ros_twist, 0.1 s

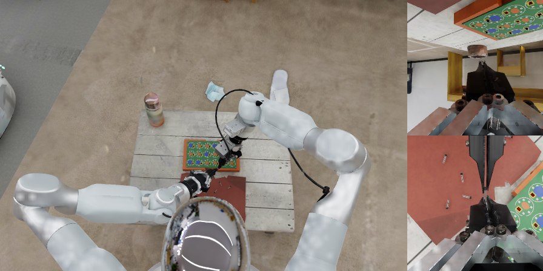R 460 -33 414, -36 33 -87, 68 73 0, 3. L 447 -22 416, 64 -59 -49, 68 73 1, 2. Camera -29 -4 1602, 46 3 -89, 5 -100 -1

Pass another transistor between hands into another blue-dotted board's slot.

right_twist: {linear: {x: 0.004, y: -0.038, z: 0.025}, angular: {x: -0.07, y: -0.14, z: 0.07}}
right_gripper: {position: 0.010}
left_twist: {linear: {x: -0.005, y: 0.034, z: 0.011}, angular: {x: 0.23, y: 0.08, z: -0.25}}
left_gripper: {position: 0.000}
